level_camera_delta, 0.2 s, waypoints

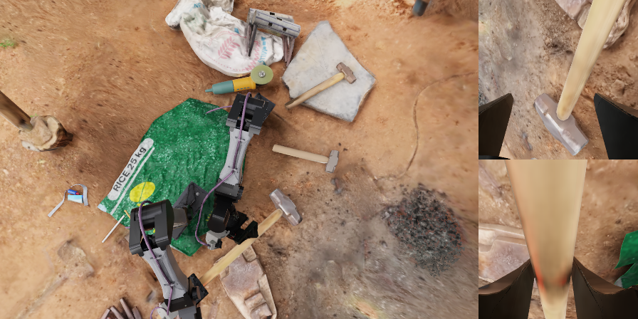R -153 994 -303, -15 95 -29, -65 13 75, 37. L 26 955 -103, 30 61 -73, -70 66 27, 86. Camera 1160, 0 98 17, 100 0 0

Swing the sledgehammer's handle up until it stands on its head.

R517451502489498506463 L500500500500500500501
